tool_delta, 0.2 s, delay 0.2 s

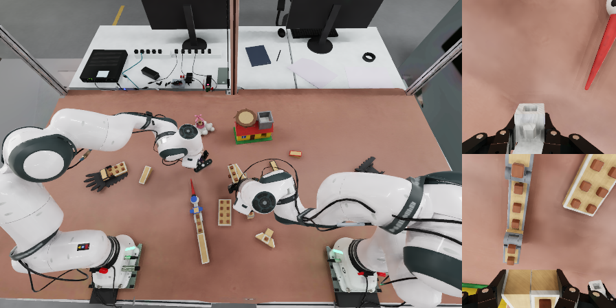R 35 905 298, -16 87 46, -95 -1 -32, 64. L -185 990 426, -5 100 3, -82 -2 -58, 32. Camera 1046, -1 90 44, 100 1 0

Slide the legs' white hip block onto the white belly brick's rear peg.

R516610601490498481461 L535492535504504511468
